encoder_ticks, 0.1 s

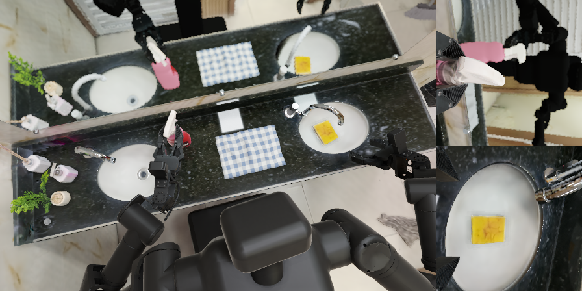R joints 63 -36 -64 -127 -34 50 44, 240 -545 96, 54 14 -83, 26 -96 0, 97. L joints 25 50 0 -155 50 25 34, 422 169 264, 96 -24 -16, -24 -97 1, 33. Camera 155 65 1029, 22 -5 -97, -21 -98 0
2762,1638,1317,598,1662,2612,2551,97,2335,2617,2043,284,2613,2331,2433,33

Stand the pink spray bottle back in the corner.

2762,1638,1317,598,1662,2612,2551,96,2633,2596,2310,252,2613,2237,2330,15
